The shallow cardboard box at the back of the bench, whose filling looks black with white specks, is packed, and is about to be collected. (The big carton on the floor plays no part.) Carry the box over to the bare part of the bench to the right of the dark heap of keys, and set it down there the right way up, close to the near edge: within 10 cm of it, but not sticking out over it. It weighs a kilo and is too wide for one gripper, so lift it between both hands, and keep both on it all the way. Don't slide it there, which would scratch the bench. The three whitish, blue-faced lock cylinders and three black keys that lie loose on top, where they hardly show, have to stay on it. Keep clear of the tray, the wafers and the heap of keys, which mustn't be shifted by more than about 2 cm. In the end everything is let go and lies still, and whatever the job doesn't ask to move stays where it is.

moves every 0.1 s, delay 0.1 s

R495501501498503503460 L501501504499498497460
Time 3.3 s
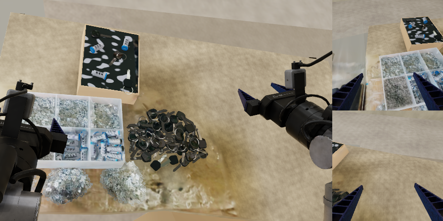C559 R629682365475556579595496532104e650662250 L494685328509559580599498490103e488681222

R489501502497506506460 L503501509497495494460
R481502504495508510460 L504502515496492490460e492496521
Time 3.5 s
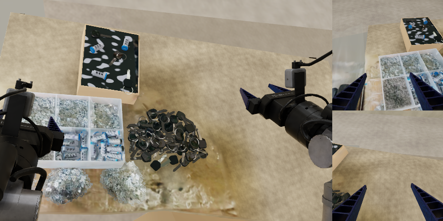C559 R628682365477557579596500528080e649663251 L495686329509560580600495492079e488681224

R477503505493510512460 L505502518496491488460e488495523
R476504506493511512460 L506504519495492489460
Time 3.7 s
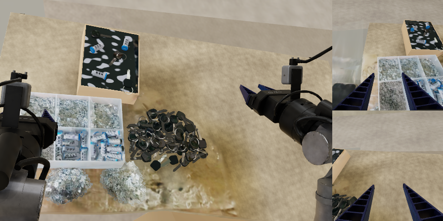C559 R624683365478558578597509521050e646664254 L495686332509561578599486500049e488681228

R476505506493511512460 L507504519495492488460
R476506506493511512474 L506504519495491487475e496493523
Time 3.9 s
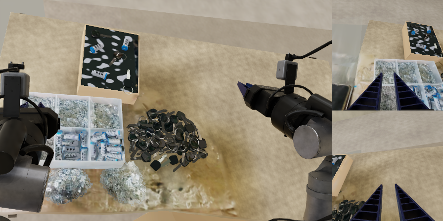C559 R619684367479560577597519512018e642665257 L497687336510564577597478506015e487680233

R476505506493511513491 L505504519494490487493e490492522
R476506505493511513500 L505504519495491488500
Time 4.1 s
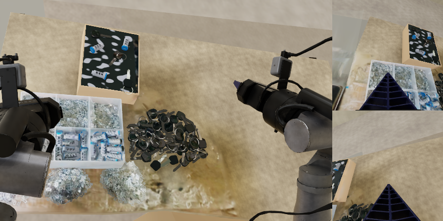C559 R614685368480563575596529502000e637666260 L498688340511566575594468515000e487678237

R477506506493511512500 L507505519495491488500
R476506505493511512500 L506506519494491487500e496491520
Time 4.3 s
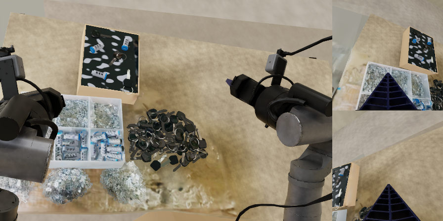C559 R610686369480565574592538492000e632666263 L499689344512567573589461522000e487677242

R476506505493511512500 L506505519495491487500e490490519
R476507505493511512500 L504505519495491489500
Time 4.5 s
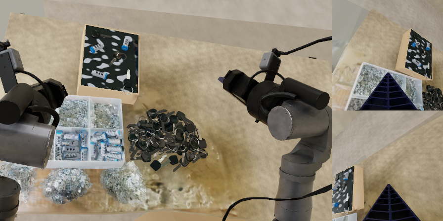C559 R605688370481567572587545481000e627666265 L500690348513569571583452530000e487675246

R477507506493512513500 L507505519495491488500
R477507505493512513500e489495509 L507505519495491487500e496490517
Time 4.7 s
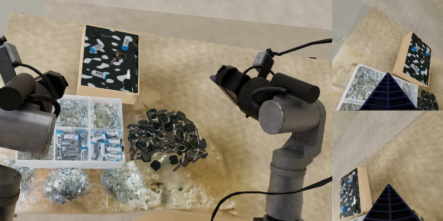C559 R600689371481569570581552471000e623666267 L501691352515570570576447538000e487673249

R477507505493511512500e493494509 L506506519495491487500e491488517
R477508506493510512500 L504506519495491489500
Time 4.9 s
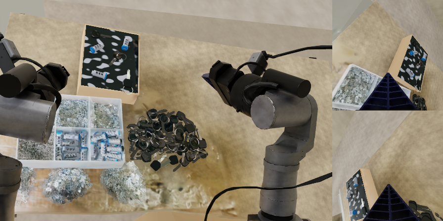C559 R595691372481571568572558461000e620665269 L503692356517571568567441545000e487672253

R476508506493511512500 L507506519494491488500
R477507506493512512500 L506505519494490487500
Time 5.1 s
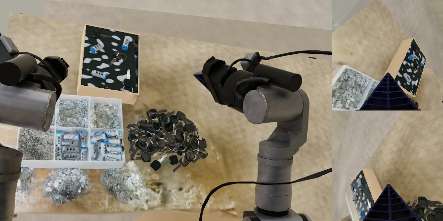C559 R590693373480572566563561452000e617664271 L504694360519572566559438551000e487669256

R477507506494512513500e495493508 L506505519495490487500e495487515
R478507506494512513500e499493508 L506506519495491487500e492487514
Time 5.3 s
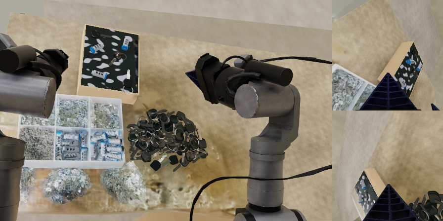C559 R585694374479574564552564444000e614663272 L505695364521573565548434558000e488667260

R479509505493511511500 L504508518495491489500
R475508505493510512500 L506506519495491487500
